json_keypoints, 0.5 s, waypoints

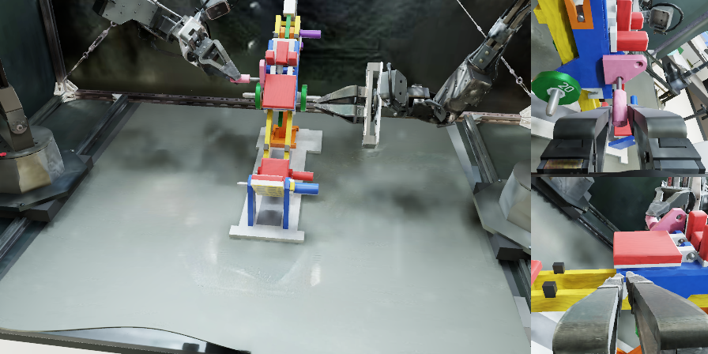R 105 -77 176, -1 100 0, 70 1 71, 0. L 144 83 204, -37 -85 -36, -71 1 70, 13. Camera -745 -87 587, 82 11 -56, 13 -99 0
{"right": {"points": [106.4, -197.2, 176.0, 97.8, -77.3, 169.0, 111.9, -77.1, 183.3]}, "left": {"points": [188.3, 185.8, 248.0, 132.1, 83.5, 215.8, 155.4, 83.1, 192.9]}}

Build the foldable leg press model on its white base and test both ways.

{"right": {"points": [106.5, -197.1, 176.2, 97.9, -77.2, 169.3, 111.9, -77.0, 183.5]}, "left": {"points": [188.1, 176.9, 247.7, 134.5, 74.3, 213.5, 153.1, 74.1, 195.1]}}
